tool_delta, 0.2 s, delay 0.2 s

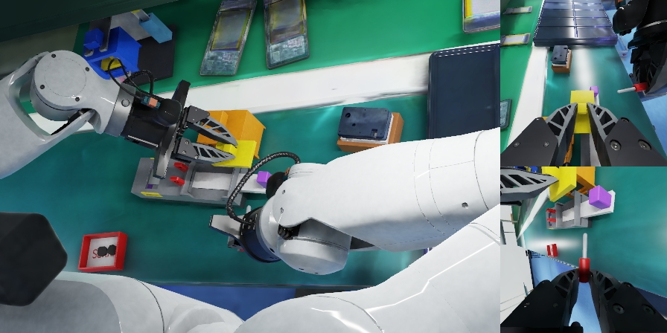R -376 731 240, -70 69 17, 68 72 -16, 15. L -390 704 386, 59 79 -15, -25 1 -97, 14. Camera 817, -41 82 41, 89 45 0

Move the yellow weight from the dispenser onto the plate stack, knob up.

R500500500500500500485 L508489513500500500486
